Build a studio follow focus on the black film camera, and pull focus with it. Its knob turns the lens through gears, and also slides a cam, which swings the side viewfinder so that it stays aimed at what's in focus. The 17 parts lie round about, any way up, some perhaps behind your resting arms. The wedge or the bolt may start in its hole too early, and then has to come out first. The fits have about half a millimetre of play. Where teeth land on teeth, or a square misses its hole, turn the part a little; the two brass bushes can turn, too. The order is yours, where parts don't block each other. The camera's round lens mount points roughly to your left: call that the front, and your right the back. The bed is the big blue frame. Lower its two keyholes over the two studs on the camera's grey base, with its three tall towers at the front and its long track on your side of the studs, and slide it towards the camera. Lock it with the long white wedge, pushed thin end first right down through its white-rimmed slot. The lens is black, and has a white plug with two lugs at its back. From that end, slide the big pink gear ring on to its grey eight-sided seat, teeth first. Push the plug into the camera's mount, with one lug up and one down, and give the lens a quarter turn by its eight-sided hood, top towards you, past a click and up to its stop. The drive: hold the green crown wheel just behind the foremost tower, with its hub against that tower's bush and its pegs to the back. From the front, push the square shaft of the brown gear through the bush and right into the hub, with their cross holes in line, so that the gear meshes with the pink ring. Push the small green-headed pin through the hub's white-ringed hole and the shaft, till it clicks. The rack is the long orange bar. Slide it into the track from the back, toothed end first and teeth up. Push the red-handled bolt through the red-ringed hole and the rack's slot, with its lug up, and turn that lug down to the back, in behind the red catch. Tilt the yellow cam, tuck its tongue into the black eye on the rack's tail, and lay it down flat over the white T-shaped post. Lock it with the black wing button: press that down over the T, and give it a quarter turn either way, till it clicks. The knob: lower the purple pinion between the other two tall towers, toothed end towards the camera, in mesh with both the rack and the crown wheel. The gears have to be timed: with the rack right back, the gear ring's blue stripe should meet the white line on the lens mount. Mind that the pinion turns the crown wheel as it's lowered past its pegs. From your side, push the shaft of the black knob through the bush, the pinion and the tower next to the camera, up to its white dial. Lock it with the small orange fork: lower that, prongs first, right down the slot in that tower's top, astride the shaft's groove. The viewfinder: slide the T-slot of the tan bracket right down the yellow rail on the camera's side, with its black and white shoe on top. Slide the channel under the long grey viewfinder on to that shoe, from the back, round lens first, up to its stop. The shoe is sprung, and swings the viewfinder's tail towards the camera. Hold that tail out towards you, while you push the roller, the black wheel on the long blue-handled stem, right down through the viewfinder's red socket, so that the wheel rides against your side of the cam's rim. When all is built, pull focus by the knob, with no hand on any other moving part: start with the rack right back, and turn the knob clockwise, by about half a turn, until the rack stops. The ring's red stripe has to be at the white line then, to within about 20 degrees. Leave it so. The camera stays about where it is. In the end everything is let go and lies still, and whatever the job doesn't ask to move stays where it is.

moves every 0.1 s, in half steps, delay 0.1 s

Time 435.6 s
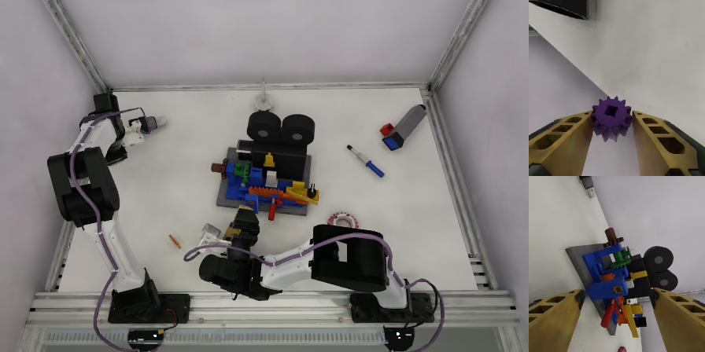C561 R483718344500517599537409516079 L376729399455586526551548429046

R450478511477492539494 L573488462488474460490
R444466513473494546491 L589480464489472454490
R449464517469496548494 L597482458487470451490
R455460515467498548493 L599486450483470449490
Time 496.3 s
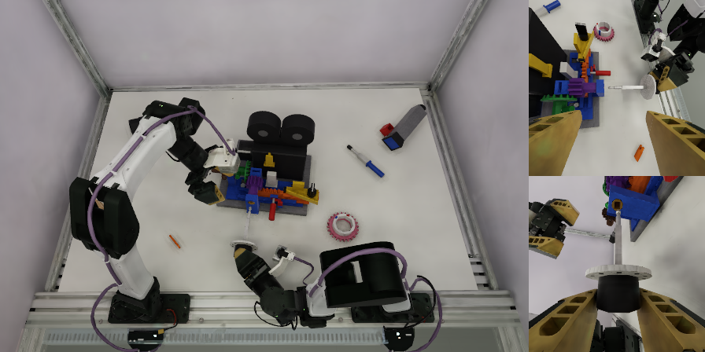C561 R483726320436516575522598497042 L476705355559577475483482403080

L492536517518520502500
L491536515513516506500
L490536511509512506500
L489532509506506506500
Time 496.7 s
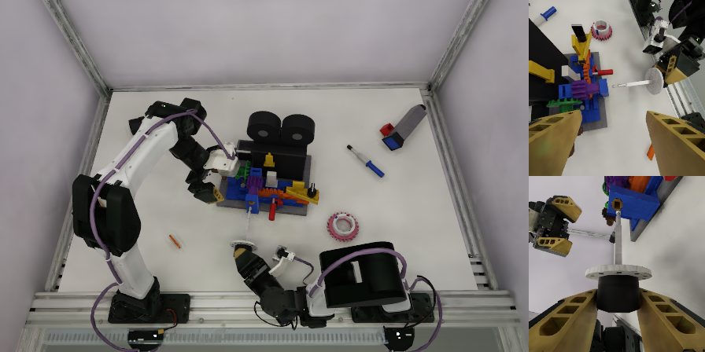C561 R483726320436516575522598497042 L476707357558577475474489404080

L491526508504504507500
L490524507503502508500
L492524505503502508500
L492524505503500508500
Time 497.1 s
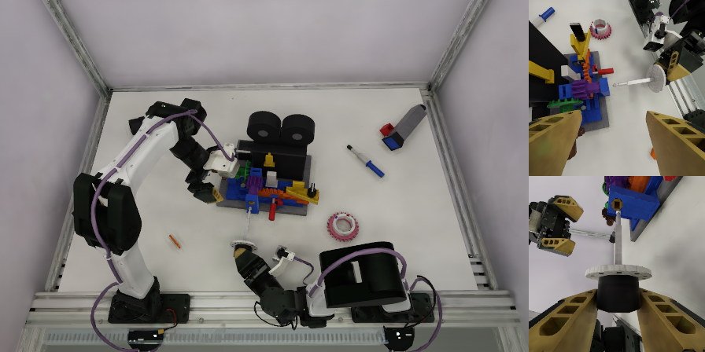C561 R483726320436516575522598497042 L476708358558578475472491404080

L493520504502500506500
L497514502
L499506503
hold
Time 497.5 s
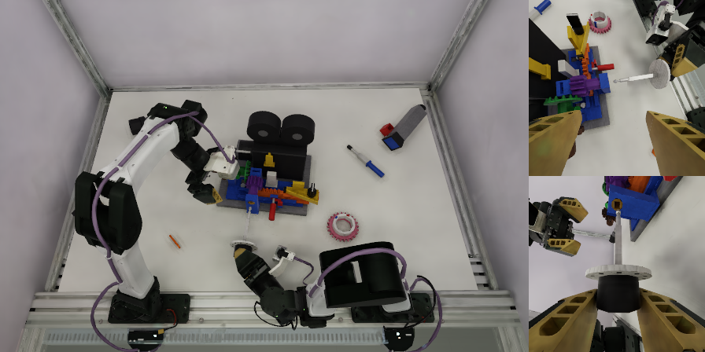C561 R483726320436516575522598497042 L475711358556579476472491404080

hold
hold
hold
R506514501500500488490 L495494503499488498500
R510528501498500475490 L488488510501474494500
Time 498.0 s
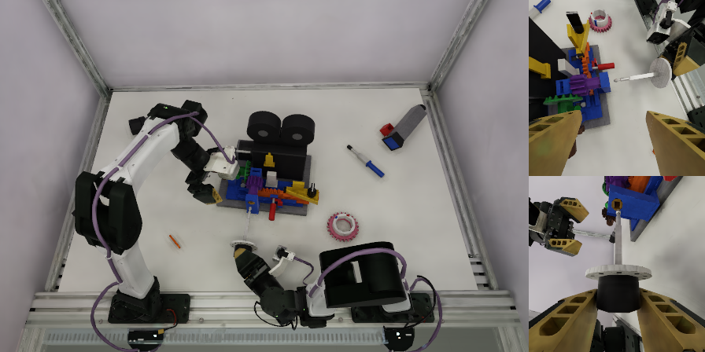C561 R483726320436516575522598497042 L475711359556580476472491404080

R510526501496500469490 L469478511503460493500
R510518501497500466490 L453460509508450490500
R504498499496500472490 L448440508513446487500
R499488498495498474490 L449436507515444486500
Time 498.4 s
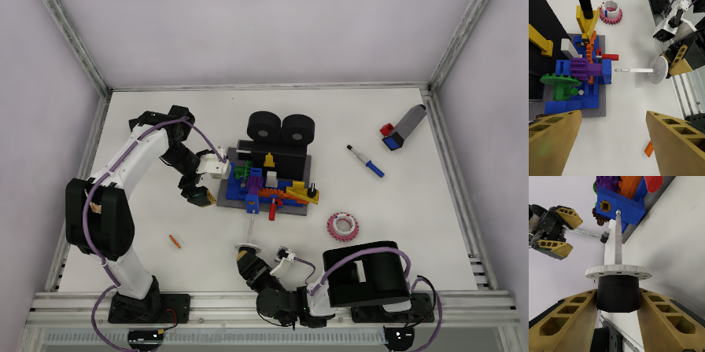C561 R486731320440526576535593496042 L467713359558580485490489401080

R494488499494498473490 L454442506512446485500
R496490498495498470490 L456448505509446485500
R497492499494498468490 L454448506508446483500
R503490501495500467490 L454448506511446483500
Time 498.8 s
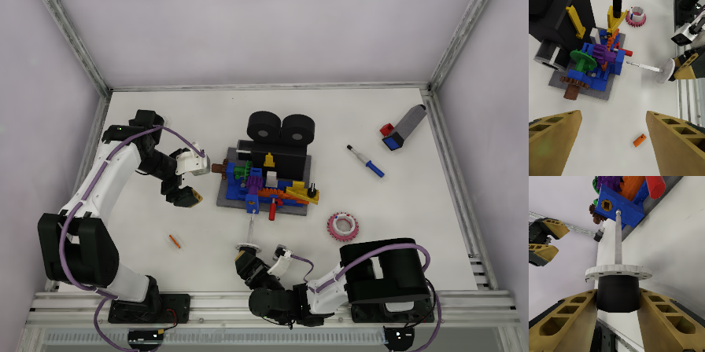C561 R486730320443534575547588495042 L457707358561579506518494402080

R504490502495500467490 L454446506512446482500
R506488501494500466490 L454444506514446484500
R506486501494500466490 L452444507515446483500
R508484502494500466490 L451446508515446483500
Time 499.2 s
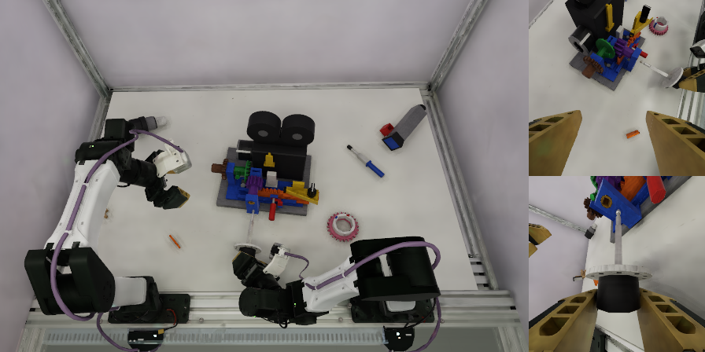C561 R486731320449544574560580493042 L446703357559577525545495411080

R511484502493500464490 L451448508514446484500
R514482503495500463490 L451446508516448485500
R514478503494502461490 L449446509516448485500
R514478500494502461490 L446446509517446486500
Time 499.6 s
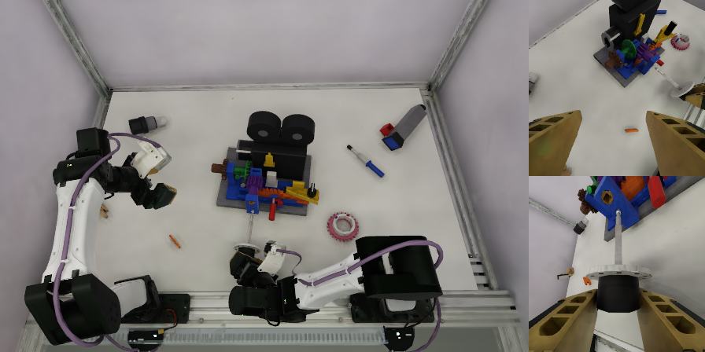C561 R486731319457554572572569491042 L437699356552573543568495427080

R516478502494502461490 L458444508518454484500
R521486503494502458490 L470446505519462481500
R524492504497502454490 L500468500513482472500
R525498503496502453490 L529488493509498463500
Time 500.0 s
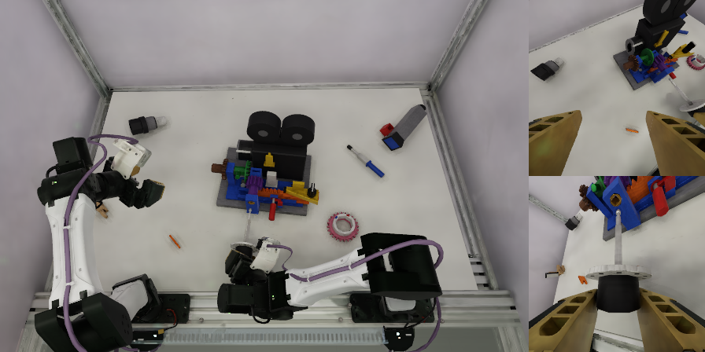C561 R485728319465561571581558489042 L429695355544569557583493445080

R528502503496500450490 L553508490504512455500
R531500504496500450490 L561514487503516450500
R531496504496502450490 L563514490505518449500
R528494503496500450490 L562514493504520447500
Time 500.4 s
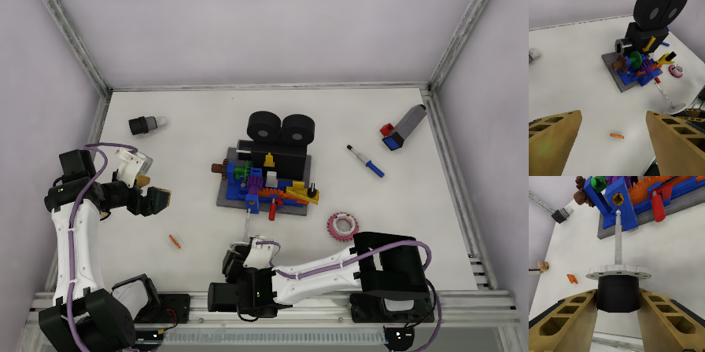C561 R485728319476568569589544488042 L436702351558563552578473444080

R531494504495500448490 L563516495504522447500
R535494503495500448490 L563514495504522447500
R537492505496500446490 L565514494506524446500
R538490504496500446490 L568514494506524446500
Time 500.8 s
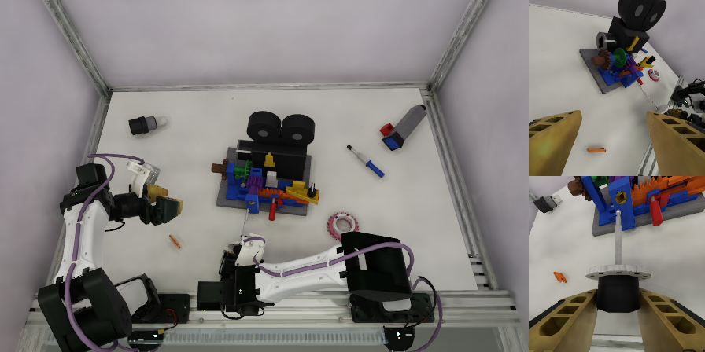C561 R485728319487573567595528487042 L445711348575550542565451442080

R538488504496500446490 L563514495505522449500
R541488504497500447490 L556508495506520453500
R543488503497498452490 L545498499507516460500
R541486504499498455490 L535494499505512468500
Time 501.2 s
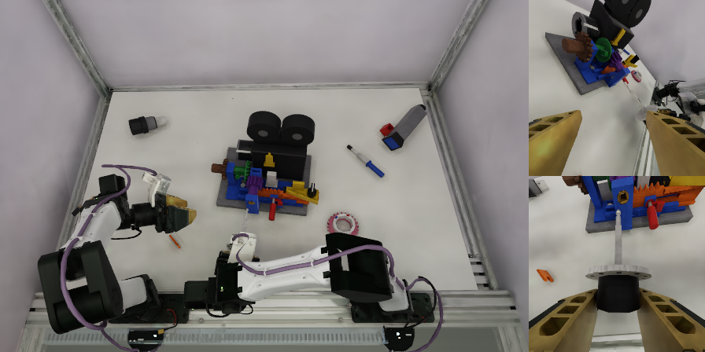C561 R485728319499576565598513486042 L455719345588535532547434441080

R538484504500498460490 L527492494505510475500
R534484504499498462490 L522490493502508482500
R534484504499498465490 L519490492502508484500
R532484505500498467490 L519490492500506486500
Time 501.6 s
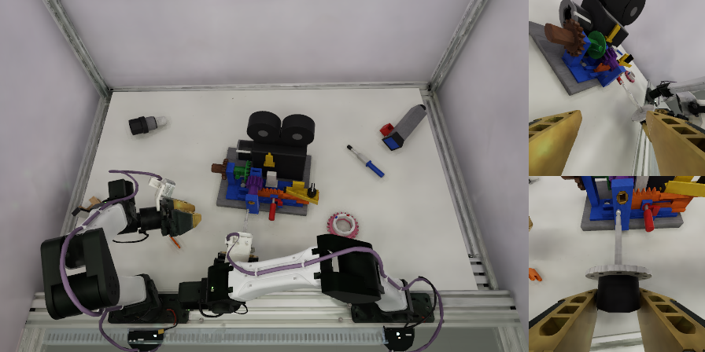C561 R485728319506576565599504486042 L458722343592528528540429442080

R532484505499498469490 L516488495500506486500
R525484505500498474490 L512484497503504486500
R520484506501498476490 L510480501505504490500
R513484506499498477490 L510478501508504490500
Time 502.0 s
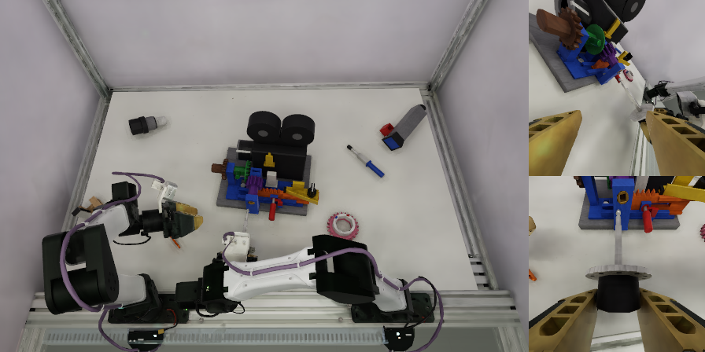C561 R485728319509576564599500486042 L459724342592527527538427443080

R518486505500498478490 L510478501508504490500
R525486505500498478490 L510478501506504491500
R532486505500498478490 L507480500506504491500
R532486505500498478490 L504484502504502495500
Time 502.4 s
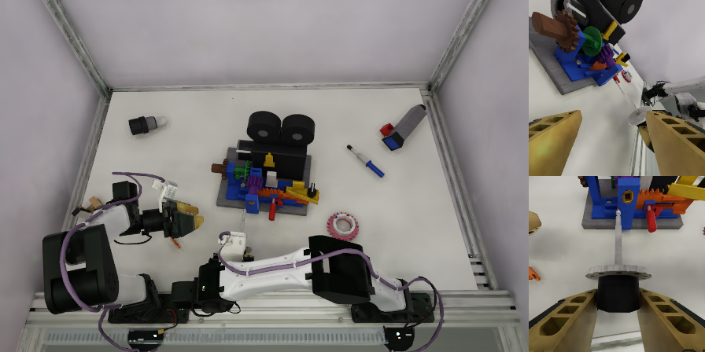C561 R483728319509576564599500486042 L460723342593525526535427442080

R532486505500498478490 L501488502
R532486505500498478490 L499492503
R529486505500500478490 L499494503
R524486504501500483490 L499496503
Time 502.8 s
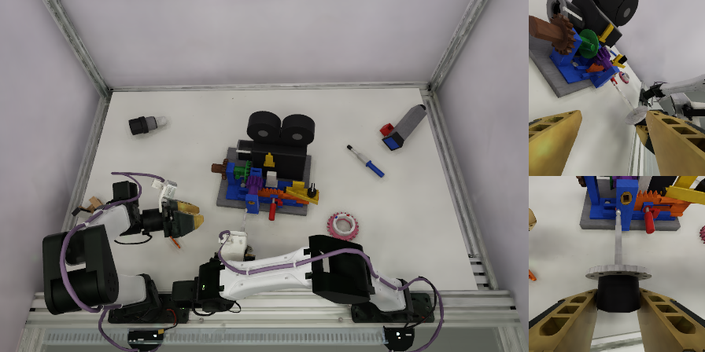C561 R484728319512576564599497486042 L461721342594522526533426441080

R520490501500500486490 L501496504
R517496501501500487490 L501498504
R512500500502500492490 L498498504
R504500499 L498500504
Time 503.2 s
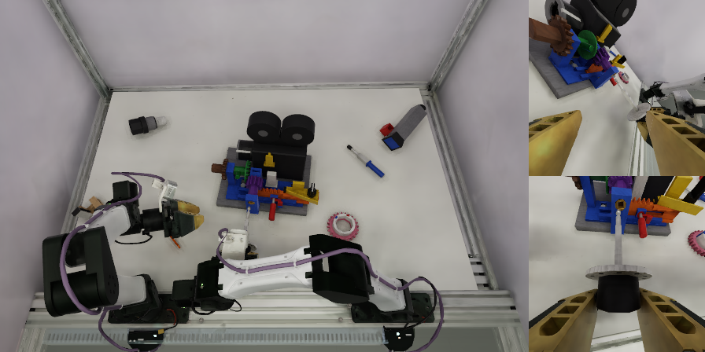C561 R487726319516575564599491486042 L461721342594522525533427441080

L498500504
L498500504
L498500504
hold
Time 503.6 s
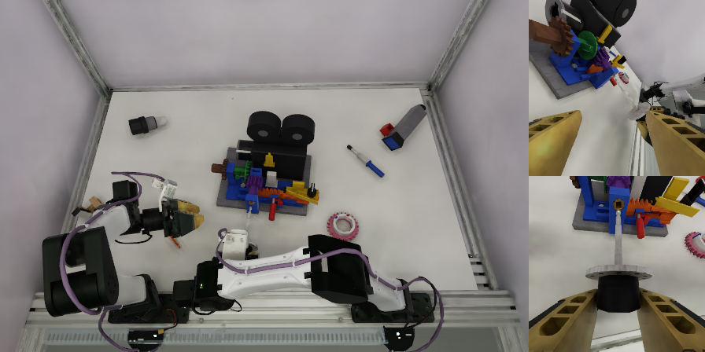C561 R488726319518575564598489486042 L461721342594522525533427440080

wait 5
R496500505
R495500508502498503490
R498502511
R499502513
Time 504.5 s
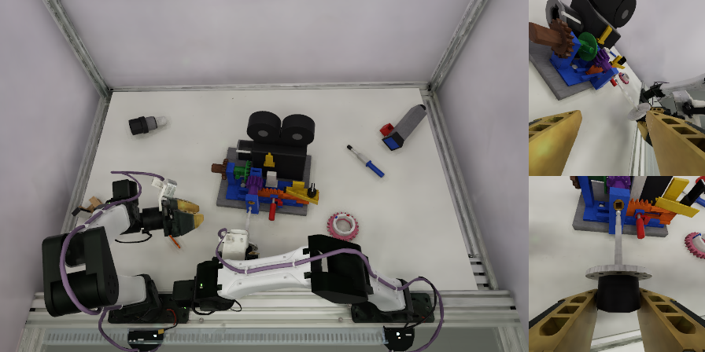C561 R487726319517575564598489486042 L461720342594522526533427440080

R502504513
R506504513
R507502510
R504498507
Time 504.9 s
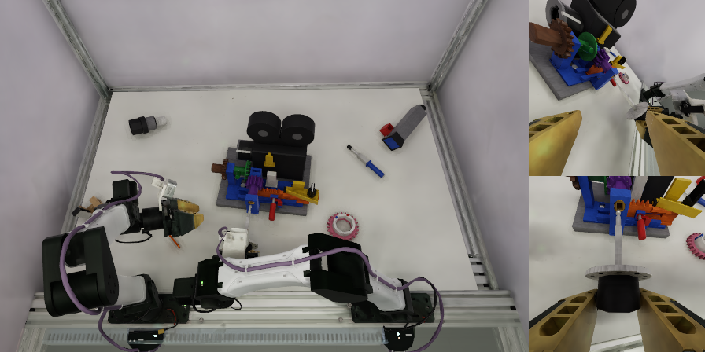C561 R488727321517574564598489486042 L461720342594522526533427440080

R502496506
R502494503
R502494506
R502494506
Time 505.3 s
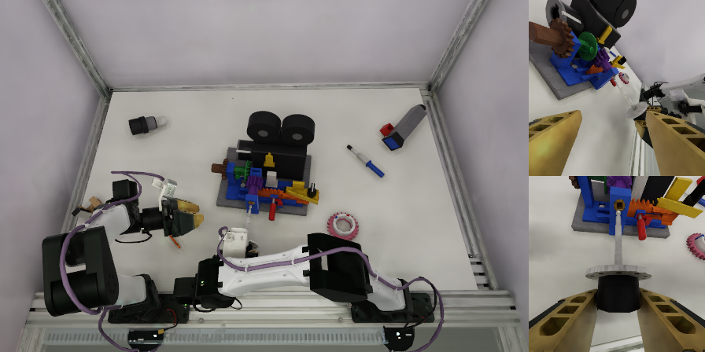C561 R488727321518574564598489486042 L461721342594522525533427440080

R500492507
R498488508
R497486507
R498484508
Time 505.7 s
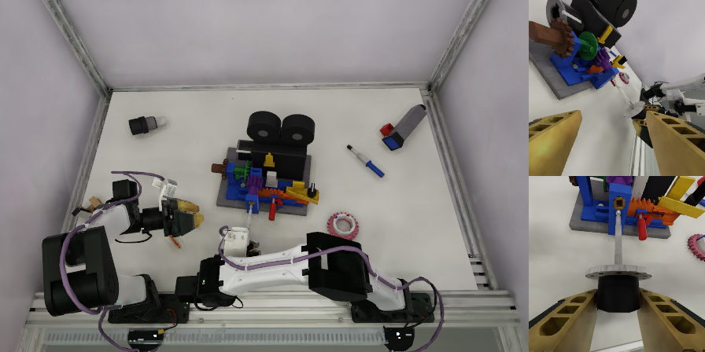C561 R488729322518574565598488487042 L461721342594523526534427440080

R498484508
R501484509
R501484509
R501484509
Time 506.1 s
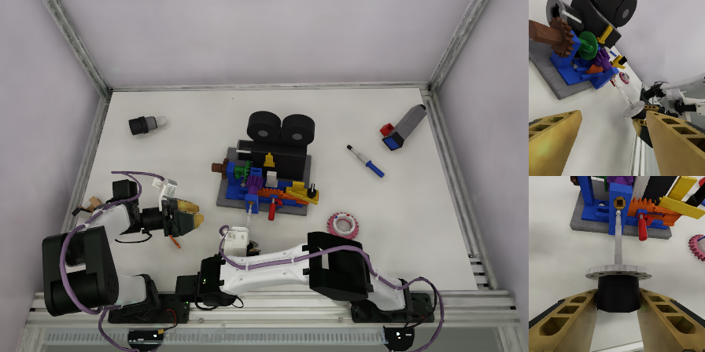C561 R488729322517574565599488488042 L461721342594523526534427440080

R501484509
R501484509
R501484509
R501486509
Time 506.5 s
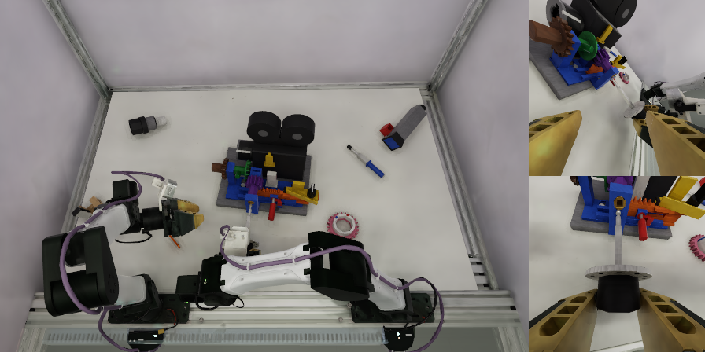C561 R488728322517575564599488488042 L461721342594523526534427440080

R500488507
R502492506
R502494506
R502494506
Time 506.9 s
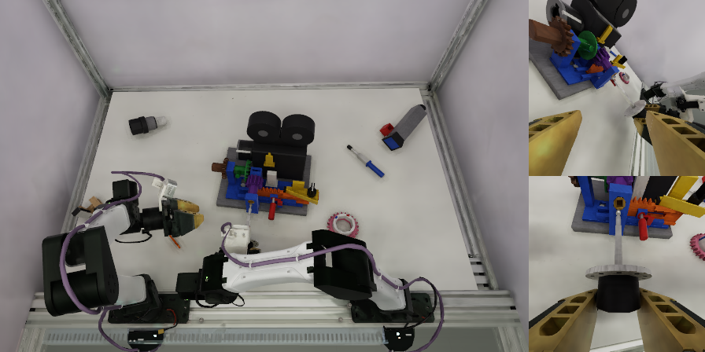C561 R488727322516576564599490488042 L461721342594523526534427440080

R502494506
R502494506
R502494506
R502494506
R502496506
R501496504
R501496504
R501496504
R501496504
R501496504
R501496504
R501496504
R501496504
R504496502502502496490
R506494498
R503492493
R502490489502504496490
R498488487
R496492486
R497506481
R497508481
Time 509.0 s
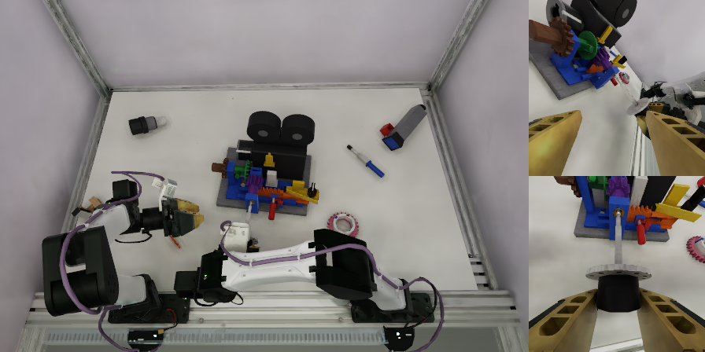C561 R488724323516575565599491486042 L461721342594523526534427440080

R500512481
R500512481
R500514481497498495490
R500514481497498495490
R500514481497498495490
R499514484
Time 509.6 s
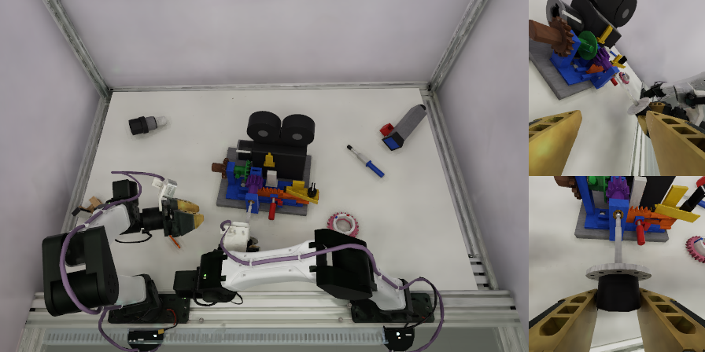C561 R488724323516575565599492485042 L461721342594523526534427440080

R498514487
R498512487
R498510487
R498510489
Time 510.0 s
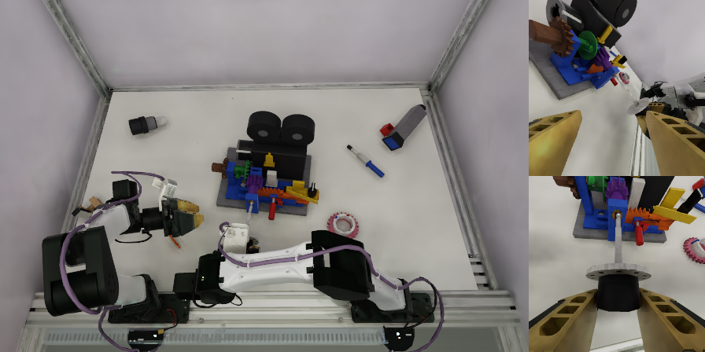C561 R488724323518573566598490485042 L461721342594523526534427440080

R496510491
R496510493
R497510495
R497510495
R497510495
R497510495
R497510495
R497510495
R498510497
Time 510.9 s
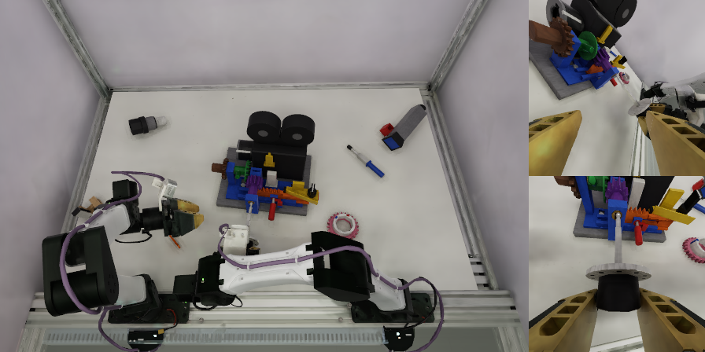C561 R488724322518574565598489486042 L461721342594523526534427440080

R498508497
R499504498
hold
hold
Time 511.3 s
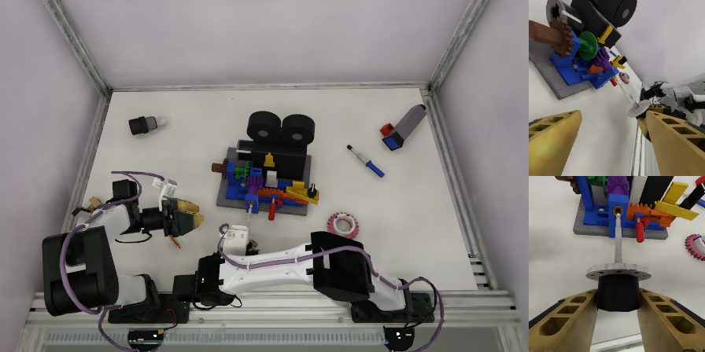C561 R487725321517575564598490485042 L461721342594523526534427440080

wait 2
R502504503505500497490
R503506505508498497490
R503506505508498497490
R503502505508498497490
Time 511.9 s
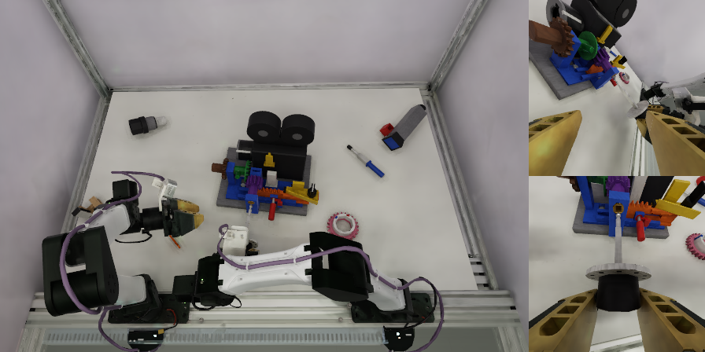C561 R487726321517575564598490486042 L461721342594523526534427440080

R502498506508498497490
R502498506508498497490
R502496506508498497490
R501496509506498498490
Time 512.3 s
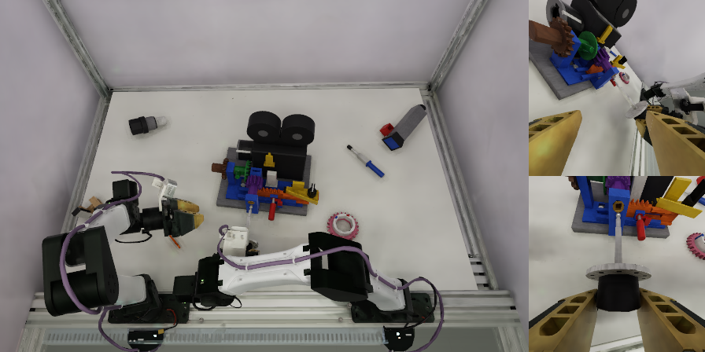C561 R487727321517575564598489486042 L461721342594523526534427440080

R501496509506498498490
R503498508
R504498509
R502500511
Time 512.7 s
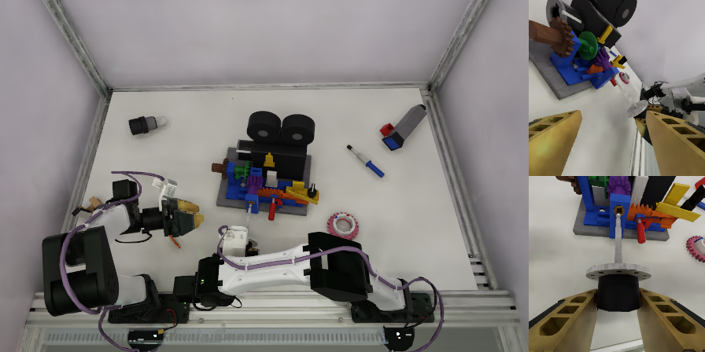C561 R487726322517573566598489486042 L461721342594523526534427440080

R502498511
R505498511
R504498509
R504496507
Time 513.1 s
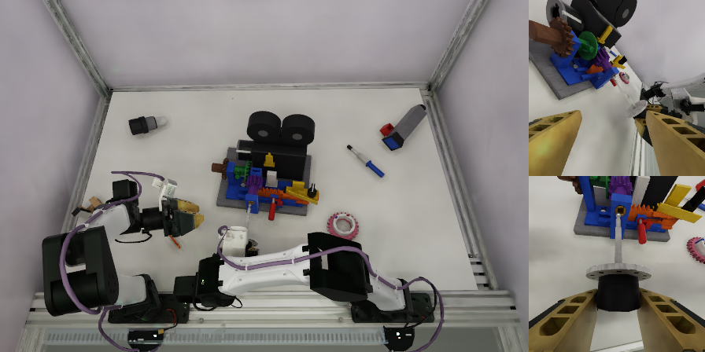C561 R487727322517573566599489487042 L461721342594523526534427440080

R503496508
R503496508
R503496508
R503496508
R503496508
R502496506
R502496506
R502496506
R502496506
R502496506
R502496506
R502494506
R502494506
R502492499
R503490493501504502490
R502490492
R504490495
R503490498
R503490498
R503490498
R503490498
R503490498
R503490498
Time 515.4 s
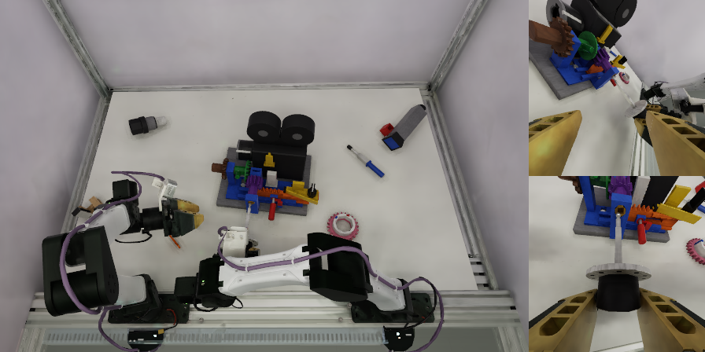C561 R488727322517572567599488488042 L461721342594523526534427440080

R503490501
R501490502
R498492504
R496494505
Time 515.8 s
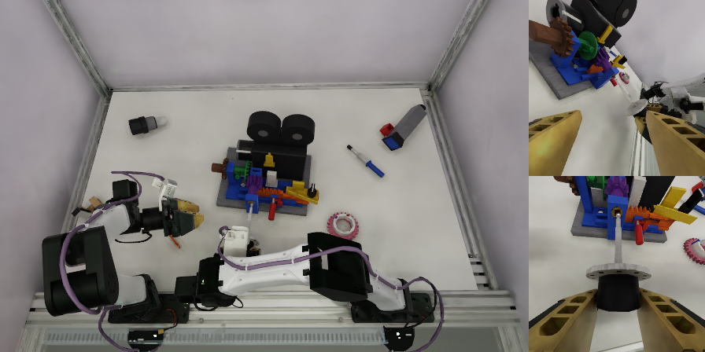C561 R488726323518572567598488486042 L461721342594523526534427440080

R497496507
R498496508
R499496510
R499496510
R498496508
R500494507
R500494507
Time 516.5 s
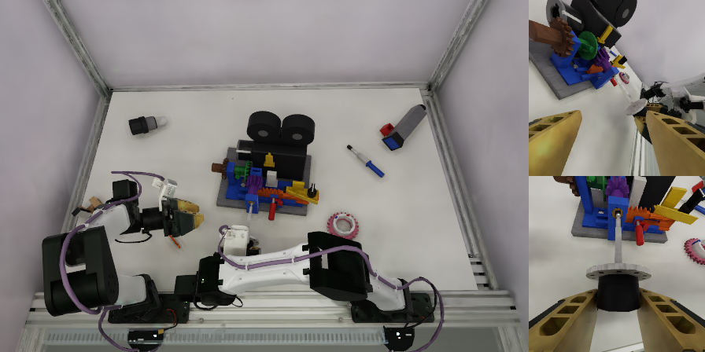C561 R488726323518572567598488486042 L461721342594523526534427440080

R500496507
R499496506
R501496504
R500496500
